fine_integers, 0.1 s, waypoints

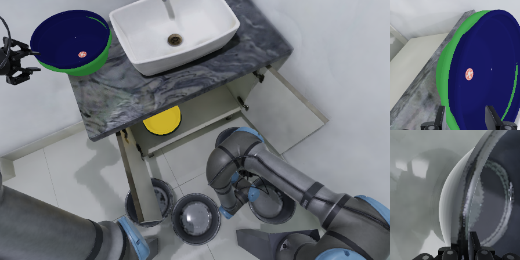R 260 -367 -657, -24 -52 -82, -35 -74 57, 15. L 690 498 176, 62 -26 -74, 67 -31 68, 47. Camera 155 4 752, 38 -4 -93, -9 -100 0
25966,-36749,-65675,24801,-5504,-1667,1488,69009,49758,17622,20776,13387,5442,4745

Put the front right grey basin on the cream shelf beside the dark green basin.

26049,-36769,-65250,24804,-5494,-1753,20,68994,49756,17635,20760,13505,5344,4836
